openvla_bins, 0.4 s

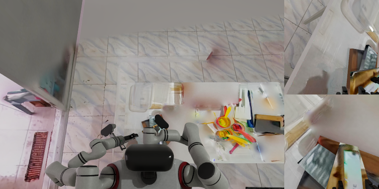R 98 256 1180, 20 17 96, 69 68 -26, 47. L -48 276 1144, 54 5 84, 72 -55 -43, 26. Camera 1254, -1 -36 -93

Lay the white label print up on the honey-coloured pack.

129 121 115 128 128 128 202 128 128 128 128 128 128 103
